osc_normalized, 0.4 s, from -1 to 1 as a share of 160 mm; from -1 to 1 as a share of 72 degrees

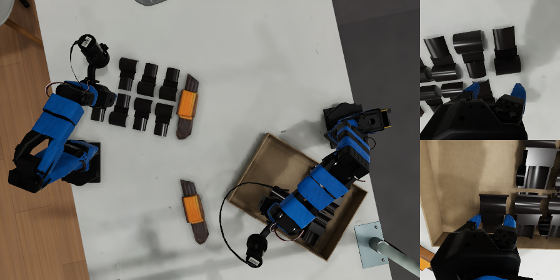R -159 -121 30, 2 -2 -100, -60 -80 1, 40. L 153 229 54, 17 -9 -98, 47 88 0, 49. Camera 1 4 710, 2 0 -100, -14 -99 -1

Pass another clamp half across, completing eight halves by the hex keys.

[0.080, 0.135, 0.246, 0.148, 0.113, -0.077, 0.69, -0.160, -0.518, 0.178, -0.270, -0.309, -0.320, -0.02]
